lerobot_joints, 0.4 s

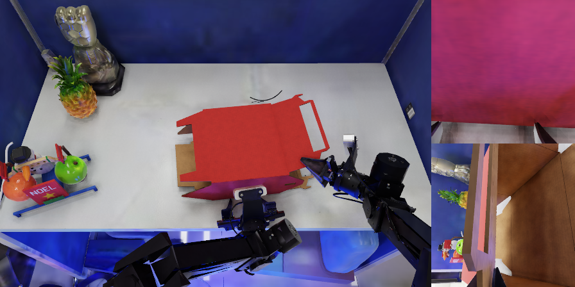R joints -16 84 35 19 -59 46, 364 -252 143, 66 69 -29, 3 -41 -91, 6. L joints -68 135 90 -13 -60 -55, 323 -106 21, 88 8 -46, 9 -100 0, 69. Camera 4 -4 846, 52 -4 -85, -7 -100 0
{"right_j1.pos": -16.0, "right_j2.pos": 83.6, "right_j3.pos": 35.0, "right_j4.pos": 19.3, "right_j5.pos": -59.2, "right_j6.pos": 46.0, "right_grip.pos": 7, "left_j1.pos": -68.4, "left_j2.pos": 135.1, "left_j3.pos": 89.5, "left_j4.pos": -12.8, "left_j5.pos": -60.0, "left_j6.pos": -54.7, "left_grip.pos": 77}

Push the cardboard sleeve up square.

{"right_j1.pos": -16.0, "right_j2.pos": 84.0, "right_j3.pos": 35.2, "right_j4.pos": 17.3, "right_j5.pos": -60.9, "right_j6.pos": 46.0, "right_grip.pos": 21, "left_j1.pos": -68.6, "left_j2.pos": 135.0, "left_j3.pos": 89.5, "left_j4.pos": -13.3, "left_j5.pos": -59.9, "left_j6.pos": -55.2, "left_grip.pos": 77}
